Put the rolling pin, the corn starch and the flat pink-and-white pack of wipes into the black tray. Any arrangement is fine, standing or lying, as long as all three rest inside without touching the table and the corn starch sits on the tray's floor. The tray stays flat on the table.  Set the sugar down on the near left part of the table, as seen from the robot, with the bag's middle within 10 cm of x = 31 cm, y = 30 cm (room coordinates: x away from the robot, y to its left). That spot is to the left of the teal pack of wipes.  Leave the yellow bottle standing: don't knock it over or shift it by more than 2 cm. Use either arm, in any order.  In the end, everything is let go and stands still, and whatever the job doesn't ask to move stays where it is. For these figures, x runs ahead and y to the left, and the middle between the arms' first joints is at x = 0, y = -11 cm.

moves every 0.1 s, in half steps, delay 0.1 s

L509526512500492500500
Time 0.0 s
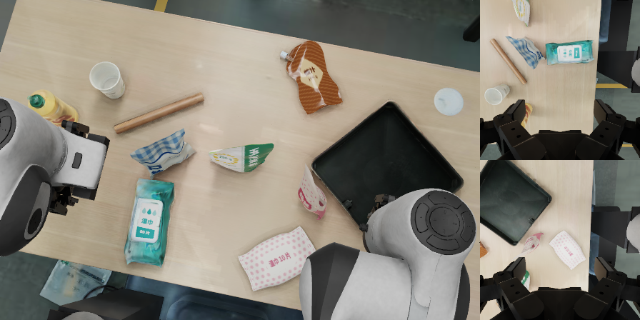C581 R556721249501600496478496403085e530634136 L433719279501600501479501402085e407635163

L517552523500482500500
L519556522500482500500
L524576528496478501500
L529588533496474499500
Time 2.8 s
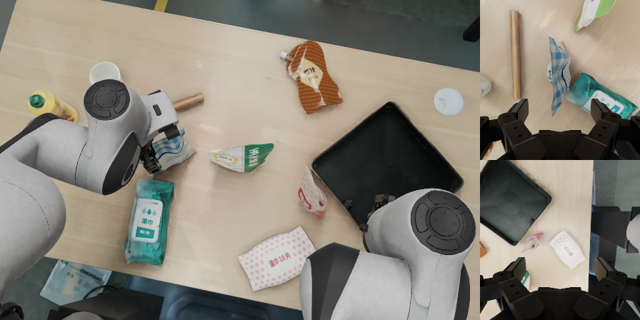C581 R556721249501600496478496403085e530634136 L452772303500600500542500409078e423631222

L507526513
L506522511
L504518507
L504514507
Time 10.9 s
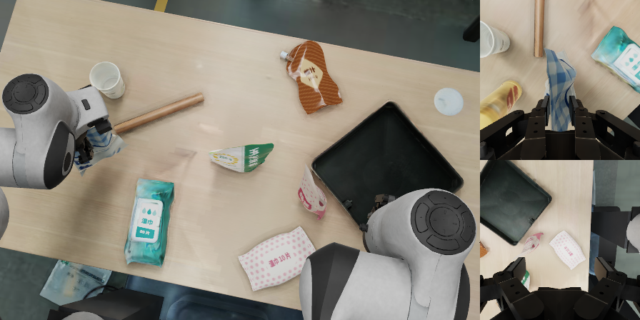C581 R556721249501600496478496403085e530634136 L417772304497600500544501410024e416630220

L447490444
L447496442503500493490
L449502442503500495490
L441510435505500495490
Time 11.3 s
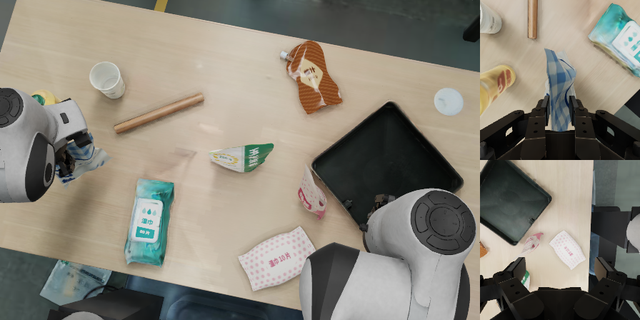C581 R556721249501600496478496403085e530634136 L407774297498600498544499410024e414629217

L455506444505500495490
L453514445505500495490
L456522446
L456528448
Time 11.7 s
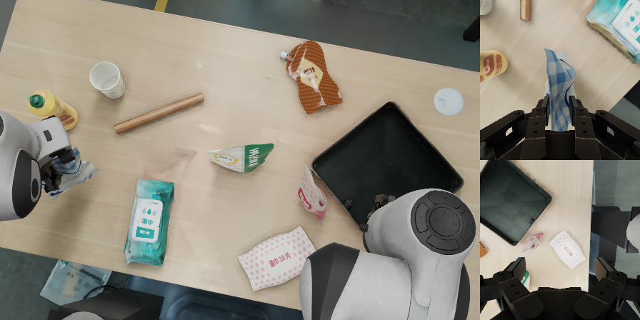C581 R556721249501600496478496403085e530634136 L399778290498600498544499410024e412629217

L464538457
L474544467
L483546479
L491536488
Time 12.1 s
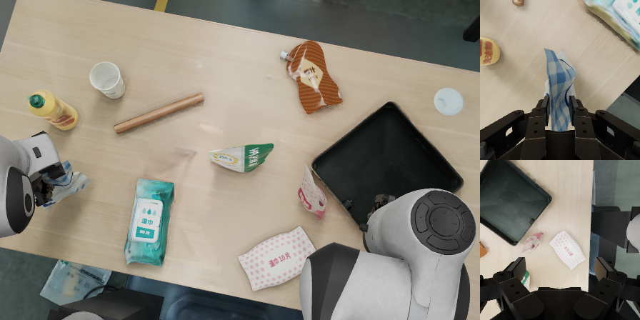C581 R556721249501600496478496403085e530634136 L394783285499600500544500410024e411630219

L494530491
L495526495
L496520499
L498518500
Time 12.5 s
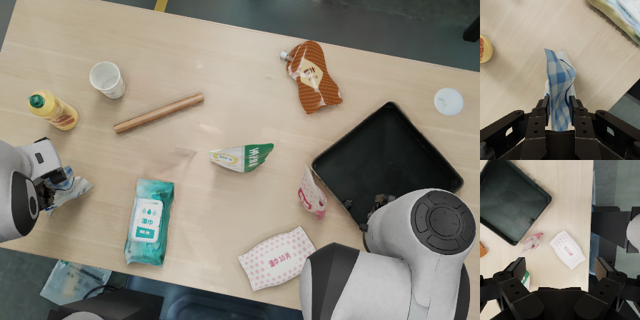C581 R556721249501600496478496403085e530634136 L394788283499600499544500410024e410632224

L498512502
L499514504
L499514504
L497516505
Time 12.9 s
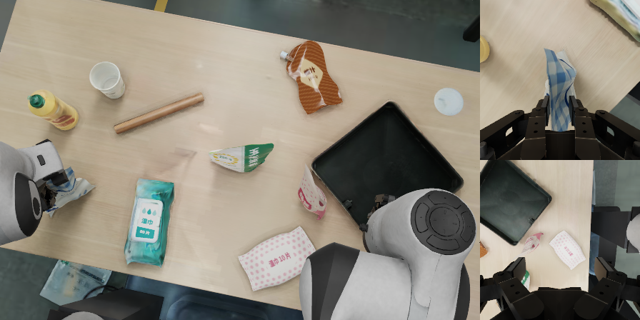C581 R556721249501600496478496403085e530634136 L394791283499600499544500410024e410633227

L497514505502500498540
L497508503500500498540
L497504505502500498540
L497504503500500498533
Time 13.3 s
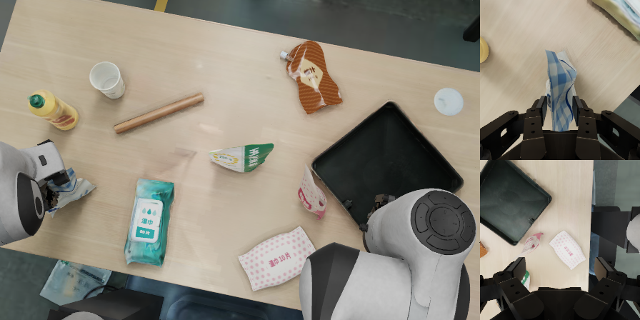C581 R556721249501600496478496403085e530634136 L394792283499600500544500410040e410634229

L498506498500500498520
L497506497500500498506
L497506497
L498504498
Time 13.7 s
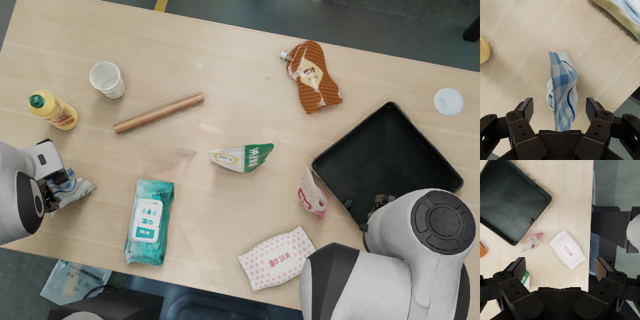C581 R556721249501600496478496403085e530634136 L394792284500600500544500410066e410634229

hold
hold
hold
hold
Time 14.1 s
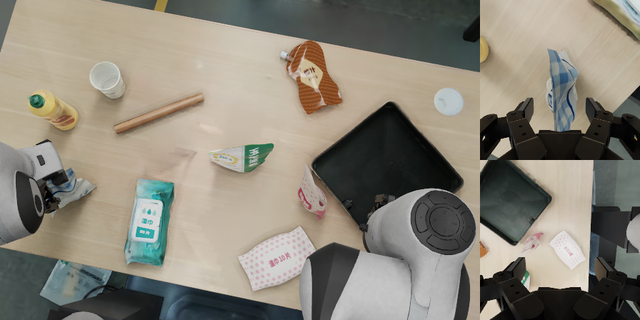C581 R556721249501600496478496403085e530634136 L393793283500600500544500410065e409634230

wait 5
R484524499494492501495 L502476500
R467550499488482503495 L502452500
R467550499488484503495 L502452498
R457568499486480503493 L503430495
R454578504484476503493 L507416492
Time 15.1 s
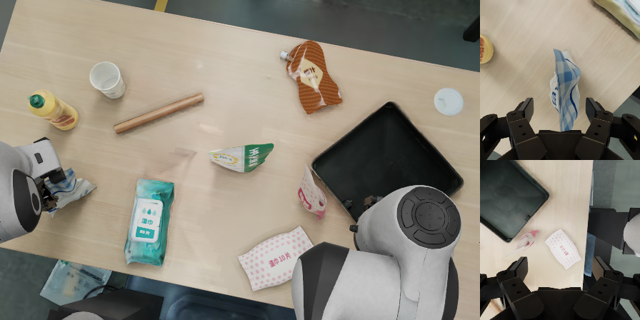C581 R552725248501600492484492402080e531634138 L392790285500600500544500410065e410633227

R448588505482474504493 L508406488
R444596504480472504492 L510396488
R440598505480472504492 L511392483
R440598505480470504493 L510392481
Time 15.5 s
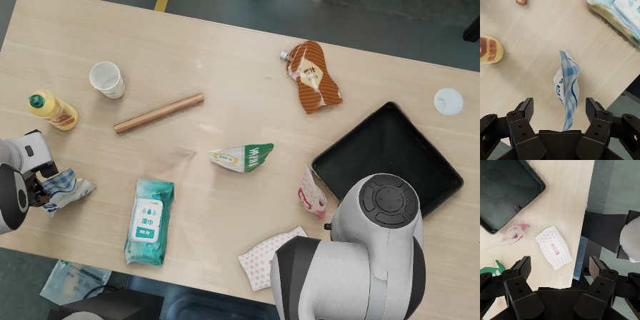C581 R546735247503599484496484401069e533631145 L392779286501600500544500410065e411629215

R440596505480470502493 L508400478
R440596505480472502493 L503408477
R439596503480472502493 L501416477
R440596505478472501492 L499440478
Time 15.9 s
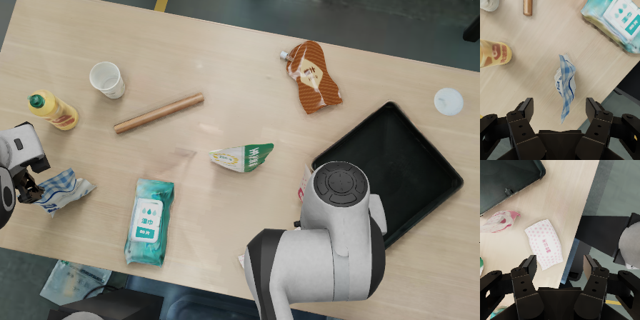C581 R537748247506597476511475404058e534628158 L394766286501600501543500410065e412627200

R440594505478470501493 L497462478
R442592508479470498494 L495480478
R443592512479470498493 L495490478495498505500
R446594514479470496492 L493494479495498505500
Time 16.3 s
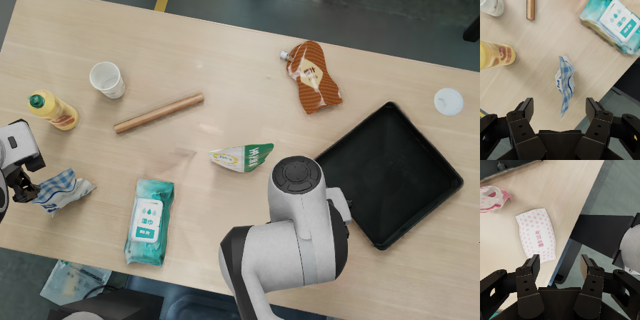C581 R528760246510594468524466409051e534627172 L394761286502600502543501410065e413627194

R448594513480470494493 L495494478495498503500
R448596515480470494494 L496492482
R446596514480470492495 L497492488
R444596514482472492495 L501492494
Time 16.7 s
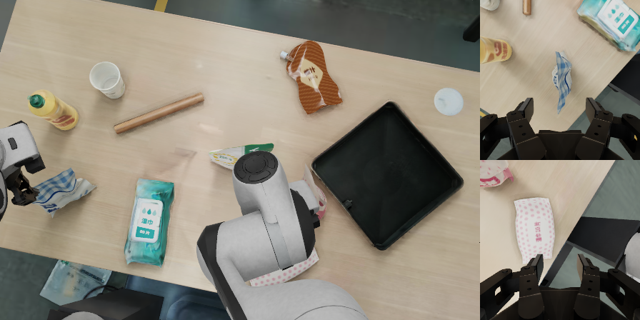C581 R521772246518590461537457417040e532630189 L393761284500600499544499410065e413627193

R441598513481472490500 L505496495
R441600513483472489500 L507500496
R441600513483472489500 L507502496
R441600511483472487500 L506504499
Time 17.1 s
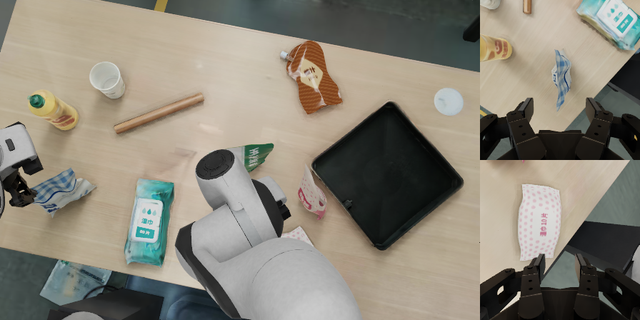C581 R513784246528586457547449428038e528636206 L393760283500600500544500410065e413627191

R443598510483474487500 L502502502
R447592509485476487500
R463572508487482488500 L499502504
R469560509489484488500 L499502504
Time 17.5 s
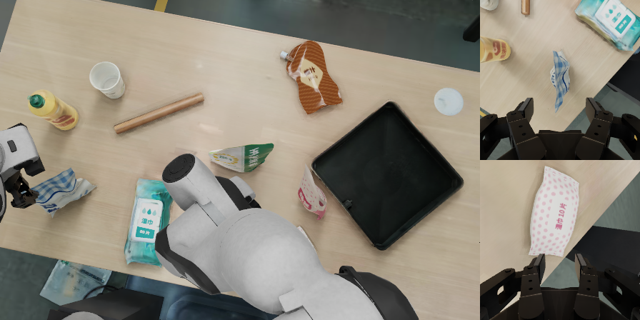C581 R504797246538582456554442439038e522646219 L394760283500600499544499410065e413627191

R477550509491486488500 L499502504
R481544508493488487500 L499502504
R483540508494488489500 L499502504
R485536507494490491500 L499502504
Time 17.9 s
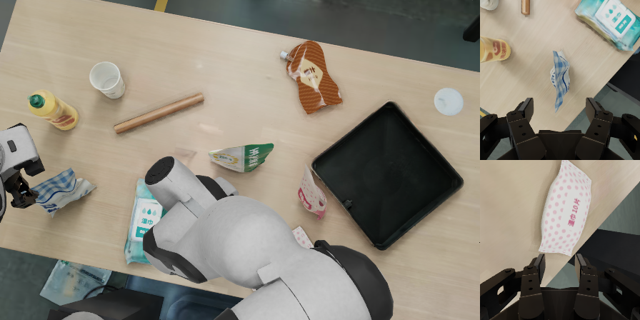C581 R500803246543578456556438445038e518653226 L394760283500600499544499410065e413627191

R489532506496492491500 L499502504
R493528508496492491500 L499502504
R495528507496494491500 L499502504
R495528507498494490500 L499502504
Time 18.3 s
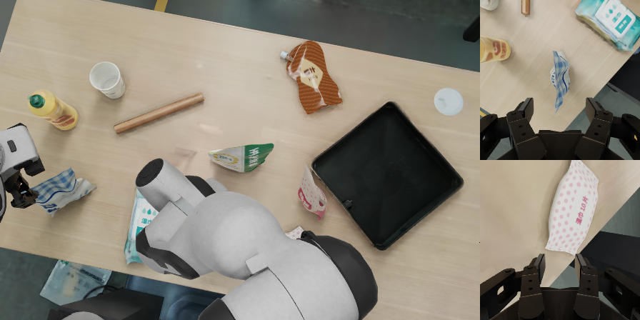C581 R498806246547577456557436449038e515657229 L393760283500600499544499410065e413627191

R495528507498494492500
R497522507498494492500
R501516506498496492500
R503512505498498492500
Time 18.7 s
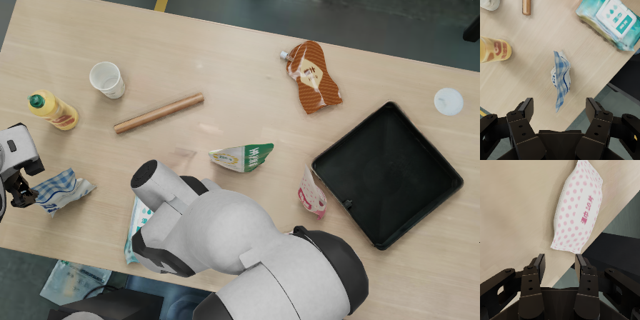C581 R496809246548576456558435451038e513659230 L393760283500600500544500410065e413627191

R505510505501498494500
R507510505501498494500
R507510505501498494500
R505510503
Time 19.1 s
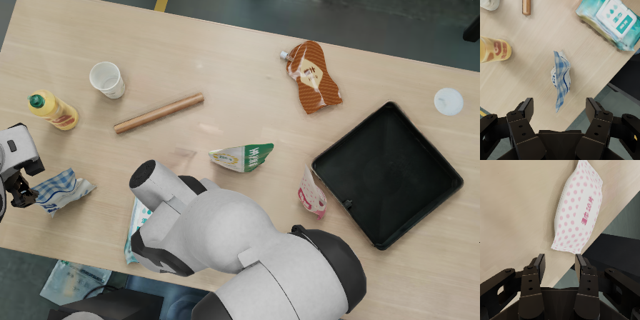C581 R496809247549575456558434452038e513660231 L393760283500600500544500410065e413627191

R501508504
R498506502
hold
hold
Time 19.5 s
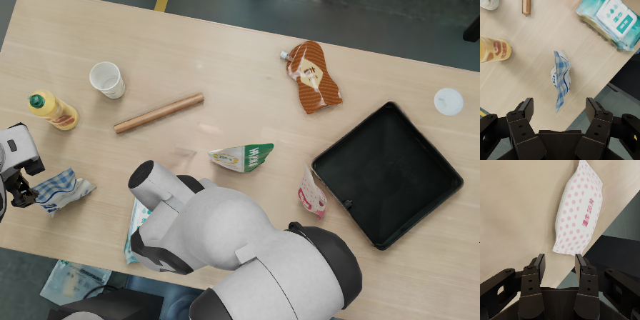C581 R497810247551574456556433452038e512662231 L393760283500600500544500410065e413627192

hold
R502496500
R502496500
R502496500
R502496500
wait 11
R501500496
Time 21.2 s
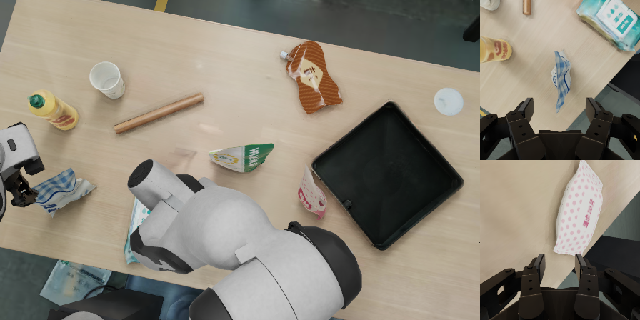C581 R497810247551574457556433452038e512662232 L393760284500600500544500410065e413627192

R501500496
R501500496
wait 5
R502506498
R505512497
R509516496
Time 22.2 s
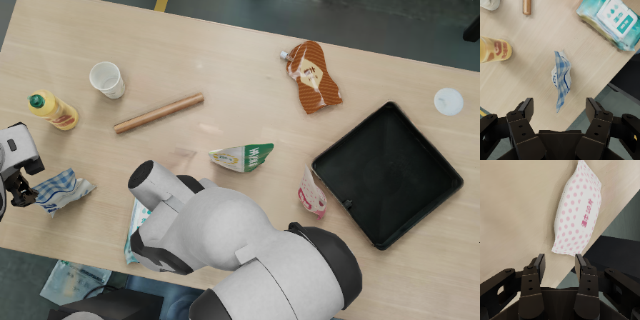C581 R497810247552574456556433452038e512661231 L393760284500600500544500410065e413627192

R511520496
R509524496
R509528496
R507530496
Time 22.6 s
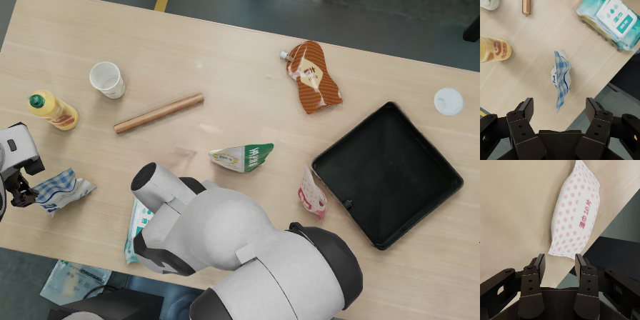C581 R499811246552573456556432453038e512661231 L393760284500600499544499410065e413627192

R508532498
R506532499
R503536497
R503538497
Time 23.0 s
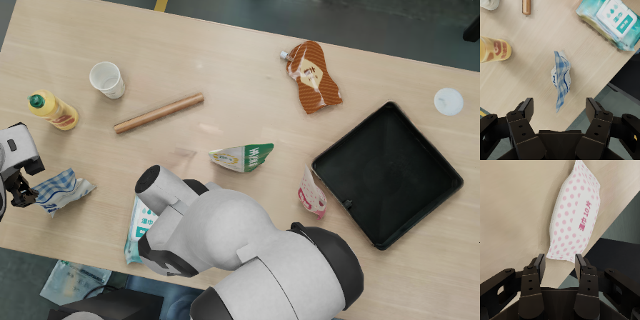C581 R501812245552574457556432453038e512662232 L393760283500600499544499410065e413627192

R503542495
R503544495
R501542496
R499542496
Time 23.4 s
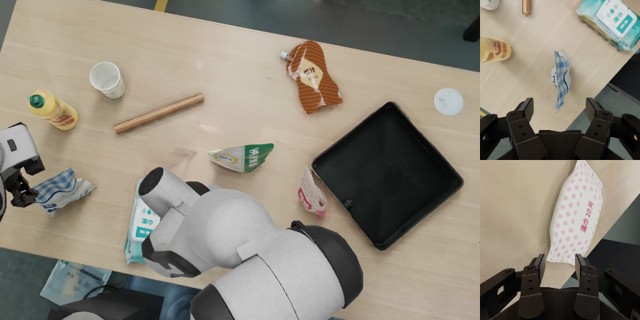C581 R502814244552574457557432453038e512663232 L393760283500600499544499410065e413627192

R500540498
R498540500
R496540501
R495540503
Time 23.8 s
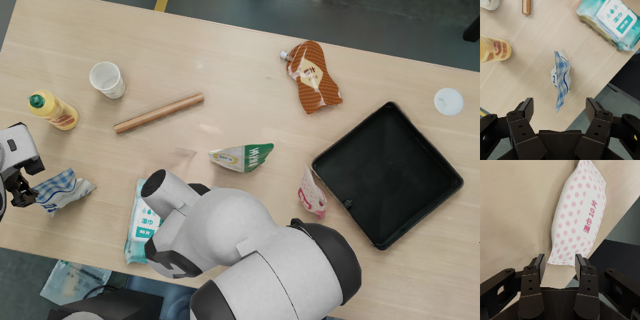C581 R503816243552574457557432453038e512664233 L393760284500600499544499410065e413627192

R495540503
R493540506
R493540506
R491542508
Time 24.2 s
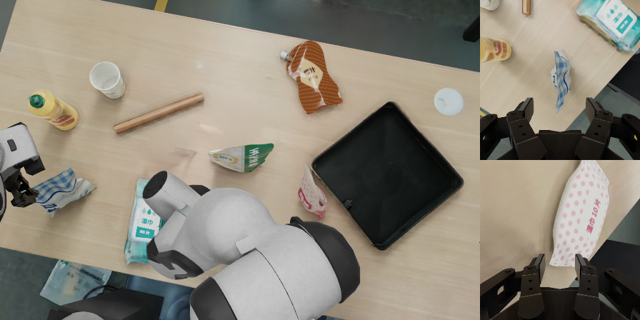C581 R503818243552574456557432453038e512665234 L393760284500600499544499410065e413627192

R491542508
R492542510
R490544510
R490544512
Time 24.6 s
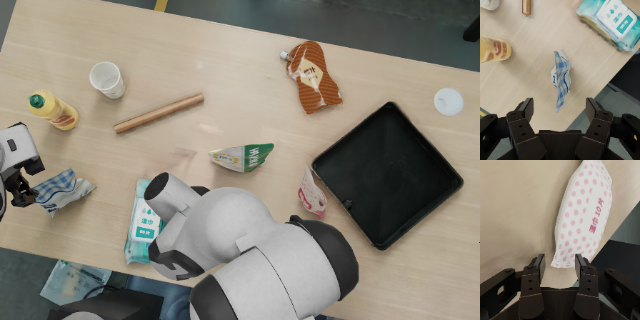C581 R503820242552574456557433453038e512666235 L393760284500600499544499410065e413627192

R490544512
R490548512
R490550512
R490552512
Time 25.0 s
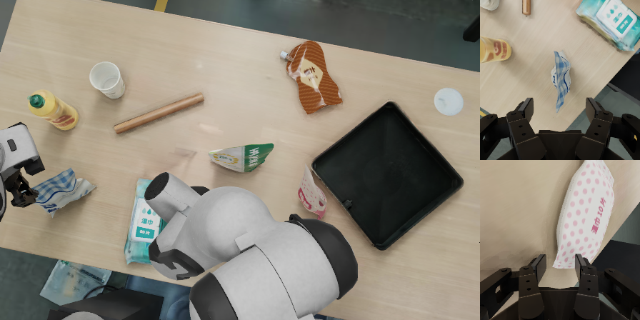C581 R503820242552574456557432453038e512667235 L393760284500600499544499410065e413627192

R490554512
R488554513
R488556513
R500500500500500500500
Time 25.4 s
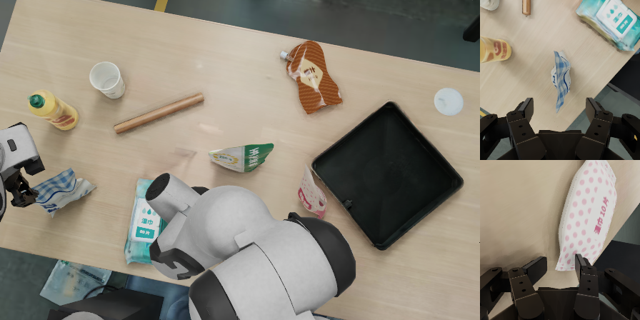C581 R504822242552573456556432453038e512668236 L393760284500600499544499410065e413627192

hold
hold
hold
hold
R503506495500502500500
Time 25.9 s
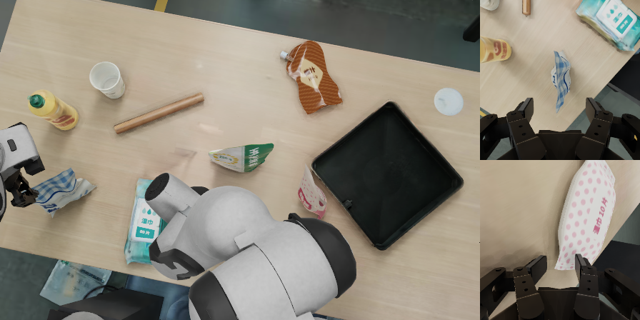C581 R504821242552573456557432453038e512668235 L393760284500600499544499410065e413627192

R504510491502504502500
R508510488
R510510488
R510506488
R508504490
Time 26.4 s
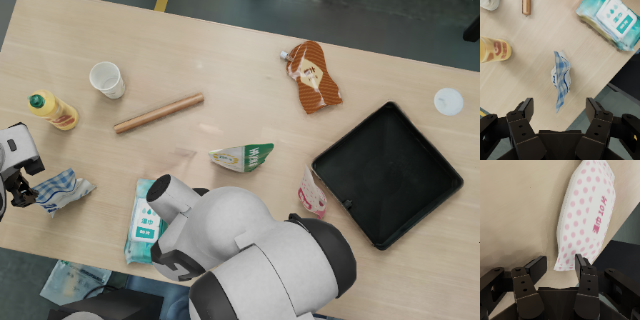C581 R504821241552573456556432453038e512667235 L393760284500600499544499410065e413627192

R508504490
R510506492
R509510494
R504512499
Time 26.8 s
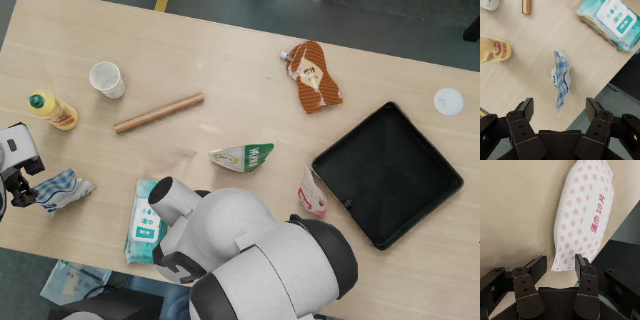C581 R505821240552573456556432453038e512667235 L393760284500600499544499410065e413627192

R500512502502502502492
R497514505502502502492
R495516507502502502485
R492518510502502502492
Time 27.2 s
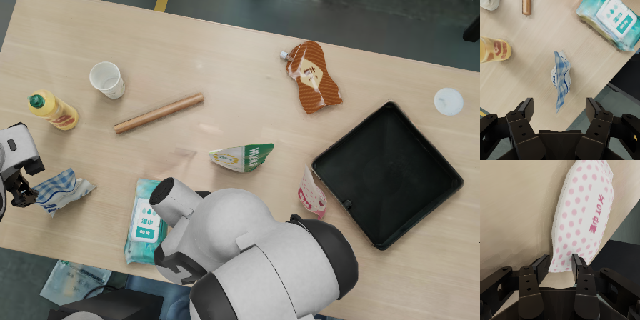C581 R506821239552573456556432453030e512667235 L393760284500600499544499410065e413627192

R491518508502502502484
R492518510502502502491
R492518510502502502492
R492518510502502502495
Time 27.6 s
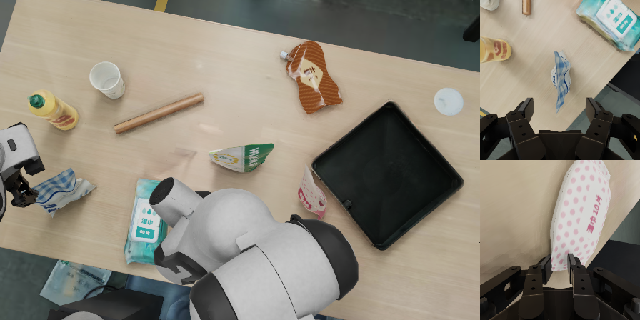C581 R506821239552573456556432453019e512667235 L393760284500600499544499410065e413627192

R492518510502502502495
R492518510502502502495
R492518510
R492518510
R492518510
R492518510
R488514513502502502481
R486512513
R486512513
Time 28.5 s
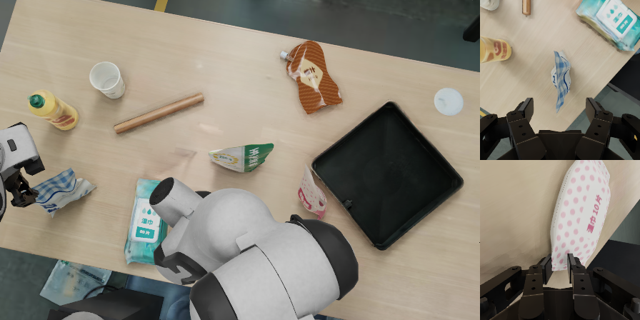C581 R506821239552573456556432453019e512667235 L393760284500600500544499410065e413627192

R486512513
R486512513
R486512513
R486514513
R486514513
R486514513
R486514513
R486512513
R486512513
R486512513
R500500500500500500490
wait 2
R496504501
R496506501
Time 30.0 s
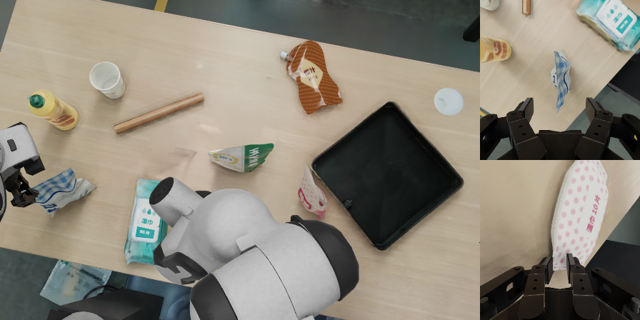C581 R506820239553572455555431453017e512666235 L393760284500600499544499410065e413627192

R496506501
R496506501
R496506501
R494506501
R494508501
R494508501
R494508501
R494482501
R496458501
R494420501
R494388501503500505486
